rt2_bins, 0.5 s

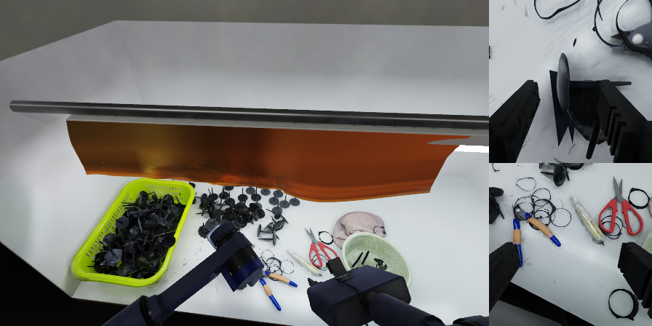R 520 -181 158, 61 20 -77, 32 -95 0, 58. L 609 14 45, 27 -8 -96, -69 -71 -13, 33. Base. Camera 292 -1 698, 76 0 -65, -1 -100 0

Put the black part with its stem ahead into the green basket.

0 128 128 128 128 128 128 76 130 129 121 129 129 127 255 128 128 128
